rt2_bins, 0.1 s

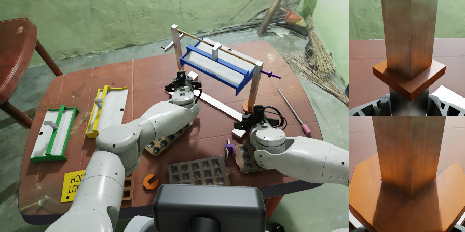R 523 -135 61, 84 11 -53, 12 -99 -1, 25. L 721 132 61, 92 11 -37, 12 -99 0, 25. Camera -4 -11 851, 54 17 -82, 9 -99 -14

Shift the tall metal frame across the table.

0 128 126 128 128 128 128 255 127 127 128 128 128 129 255
